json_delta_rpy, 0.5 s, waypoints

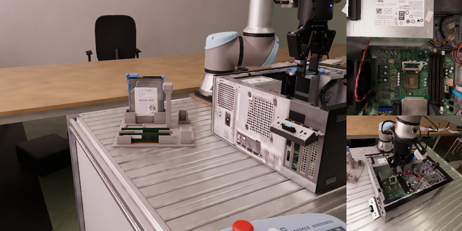R 487 -105 212, 0 0 -100, -2 100 0, 37. Camera 1002 -742 357, -83 45 -33, 47 88 0

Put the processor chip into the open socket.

{"arm": {"position": {"x": -1.5, "y": 3.9, "z": -111.1}, "rotation": {"roll": 0.0, "pitch": 0.0, "yaw": -0.6}, "grip": 0.01}}
